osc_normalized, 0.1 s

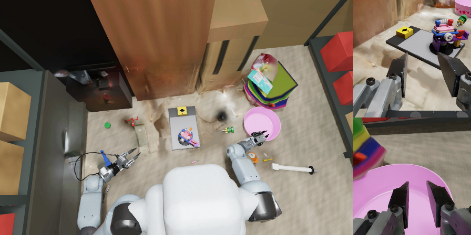R 362 -567 144, 38 -87 -31, -92 -36 -13, 22. L 315 263 231, 58 -76 -29, -79 -61 0, 36. Camera 51 38 1493, 34 -2 -94, -11 -99 -1

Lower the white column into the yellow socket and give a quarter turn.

[-0.055, -0.023, -0.016, 0.005, 0.006, -0.042, 0.57, 0.002, 0.001, 0.002, 0.000, 0.000, 0.000, 0.28]
